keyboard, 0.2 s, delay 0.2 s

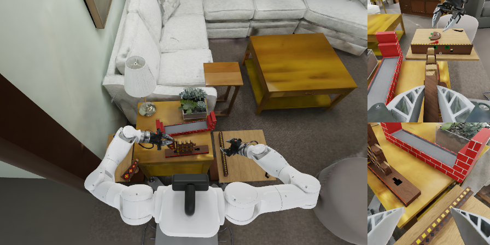R 271 1237 519, -54 68 49, 67 0 75, 69. L -97 1169 528, 86 50 9, 10 1 -99, 14. Camera 1389, -1 87 50, 100 1 0

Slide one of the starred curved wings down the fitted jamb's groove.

L> d1 f1 x14
